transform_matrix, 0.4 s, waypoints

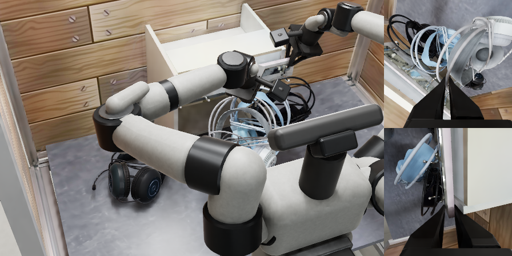R 541 -269 374, 25 26 -93, 97 -5 24, 19. L 428 -81 381, 25 -19 -95, -65 69 -31, 7. Camera -433 366 1235, 67 -23 -71, -33 -94 0
right matrix: -0.021 0.969 0.248 0.541 0.965 -0.045 0.260 -0.269 0.263 0.244 -0.933 0.374; gripper: 0.019
left matrix: -0.714 -0.654 0.248 0.428 -0.698 0.689 -0.193 -0.081 -0.044 -0.311 -0.949 0.381; gripper: 0.007

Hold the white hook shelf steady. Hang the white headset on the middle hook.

right gripper: 0.009
left matrix: -0.712 -0.655 0.253 0.438 -0.701 0.684 -0.202 -0.085 -0.041 -0.321 -0.946 0.379; gripper: 0.000
